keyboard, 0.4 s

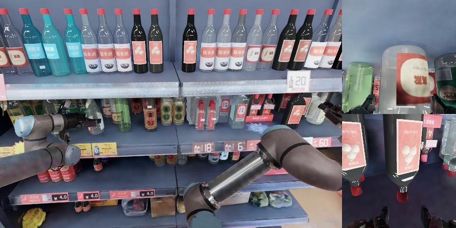R 708 360 781, -54 -37 76, -82 0 -58, 54. L -387 459 830, 54 31 78, -82 -1 57, 87. Camera 538, 0 46 89, 100 0 0

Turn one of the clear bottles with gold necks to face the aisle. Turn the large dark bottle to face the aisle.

R> f1 x1 L> a1 r1 q3 x40
